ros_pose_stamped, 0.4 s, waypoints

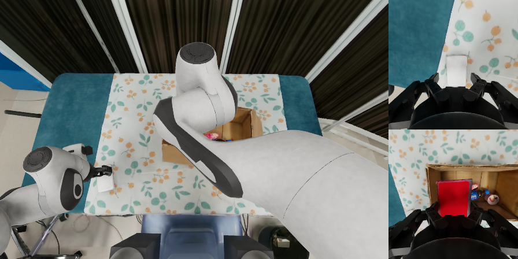R 519 21 240, 0 7 -100, -8 -99 -7, 81. L 332 397 63, 0 1 -100, 29 -96 -2, 85. Camera 240 -1 850, 37 0 -93, 2 -100 1
right_pose: {position: {x: 0.5185, y: 0.0211, z: 0.2404}, orientation: {x: -0.999, y: 0.038, z: 0.000, w: 0.034}}
right_gripper: {position: 0.0805}
left_pose: {position: {x: 0.3323, y: 0.3966, z: 0.0635}, orientation: {x: -0.989, y: -0.146, z: 0.001, w: 0.007}}
left_gripper: {position: 0.0849}

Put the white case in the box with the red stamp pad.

right_pose: {position: {x: 0.5184, y: 0.0211, z: 0.2405}, orientation: {x: -0.999, y: 0.038, z: 0.000, w: 0.035}}
right_gripper: {position: 0.0620}
left_pose: {position: {x: 0.3318, y: 0.3958, z: 0.0523}, orientation: {x: -0.989, y: -0.150, z: -0.001, w: 0.002}}
